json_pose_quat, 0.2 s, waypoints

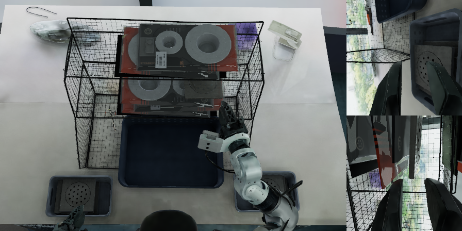R 380 -130 299, 95 25 -17, 19 -5 98, 25. L 148 249 124, 79 -33 -52, -53 7 -85, 25. Camera -1 4 1147, 39 -1 -92, -1 -100 1
{"right": {"position": [0.380, -0.130, 0.299], "rotation": [0.368, 0.495, 0.582, 0.529], "gripper": 0.025}, "left": {"position": [0.148, 0.249, 0.124], "rotation": [0.242, -0.532, 0.689, -0.427], "gripper": 0.025}}

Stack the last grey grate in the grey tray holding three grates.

{"right": {"rotation": [0.368, 0.496, 0.581, 0.530], "gripper": 0.026}, "left": {"position": [0.141, 0.251, 0.125], "rotation": [0.241, -0.535, 0.684, -0.433], "gripper": 0.026}}
